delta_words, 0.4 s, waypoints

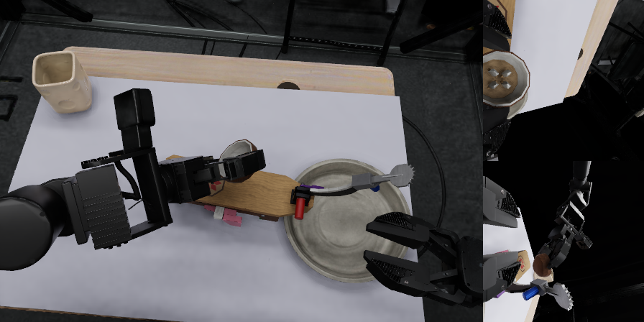R 187 549 120, -95 -7 29, 27 22 94, 34. L 1 574 262, 64 58 50, 74 -64 -21, 72. Camera 759, 0 91 41, 100 0 0

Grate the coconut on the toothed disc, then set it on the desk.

R left 61 up 11 near 11 tipnear 6 cw 2 tipright 4 open 15 L left 5 up 16 near 35 tipnear 2 cw 5 tipright 10 close 41
